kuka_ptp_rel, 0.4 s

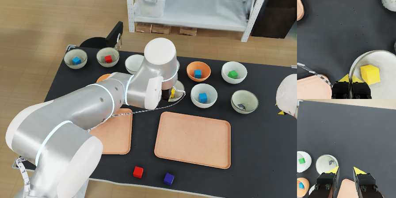R joints 70 -40 -80 112 3 44 69, 648 -433 177, 25 6 -97, -93 -25 -26, 25. L joints -40 -82 49 73 -16 51 -84, 728 -17 49, 24 -6 -97, 94 -25 25, 6. Camera 89 -15 940, 57 7 -82, 13 -99 0

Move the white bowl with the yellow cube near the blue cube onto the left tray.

R: GRIP(24.7)
L: PTP_REL {A1 -1.01, A2 1.17, A3 0.38, A4 0.22, A5 0.15, A6 -1.53, A7 -0.09}
L: GRIP(0.0)
